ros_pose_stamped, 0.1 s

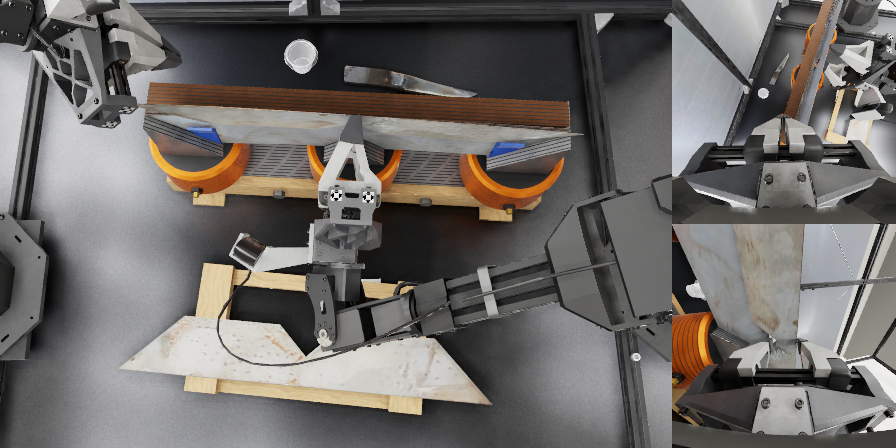R 134 -35 215, 97 -7 23, -23 -3 97, 43. L 197 149 264, 23 -62 -75, -96 -27 -8, 0. Camera -129 -23 805, 26 1 -97, -1 -100 -1
right_pose: {position: {x: 0.1338, y: -0.0345, z: 0.2152}, orientation: {x: 0.464, y: 0.412, z: 0.547, w: 0.562}}
right_gripper: {position: 0.0434}
left_pose: {position: {x: 0.1966, y: 0.1490, z: 0.2641}, orientation: {x: 0.738, y: -0.576, z: 0.301, w: 0.182}}
left_gripper: {position: 0.0000}

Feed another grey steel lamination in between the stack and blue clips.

right_pose: {position: {x: 0.1347, y: -0.0356, z: 0.1984}, orientation: {x: 0.465, y: 0.432, z: 0.531, w: 0.561}}
right_gripper: {position: 0.0302}
left_pose: {position: {x: 0.1966, y: 0.1491, z: 0.2638}, orientation: {x: 0.738, y: -0.576, z: 0.301, w: 0.182}}
